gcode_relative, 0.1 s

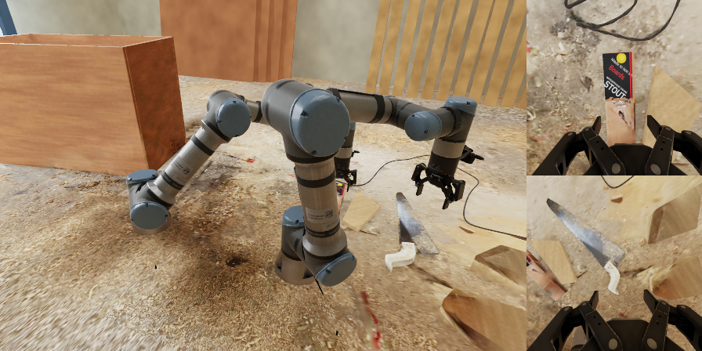R 207 -662 241, 0 0 -100, -59 -81 0, 87. L 459 -335 65, 0 0 -100, 5 -100 0, 88. Camera -758 -504 791, 80 34 -48, 39 -92 0

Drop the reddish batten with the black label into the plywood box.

T1 G91 G1 X0.0 Y0.0 Z0.0 A0.0 B0.0 C0.0 S87.2
T2 G91 G1 X0.4 Y1.0 Z-9.8 A-0.1 B-0.1 C0.1 S87.6
